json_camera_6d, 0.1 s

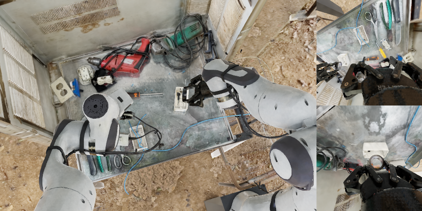R 121 -46 1222, -64 16 75, -8 96 -28, 57. L -161 41 1086, 1 11 99, -100 -8 2, 88. Camera 1255, 0 -29 -96
{"right": {"position": [0.121, -0.046, 1.222], "rotation": [0.764, 0.242, 0.599, -0.083, 0.956, -0.281], "gripper": 0.057}, "left": {"position": [-0.161, 0.041, 1.086], "rotation": [-0.077, 0.991, -0.112, -0.997, -0.075, 0.023], "gripper": 0.088}}

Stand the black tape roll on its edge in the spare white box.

{"right": {"position": [0.119, -0.046, 1.228], "rotation": [0.764, 0.242, 0.598, -0.083, 0.956, -0.281], "gripper": 0.016}, "left": {"position": [-0.161, 0.041, 1.086], "rotation": [-0.076, 0.991, -0.112, -0.997, -0.074, 0.022], "gripper": 0.088}}
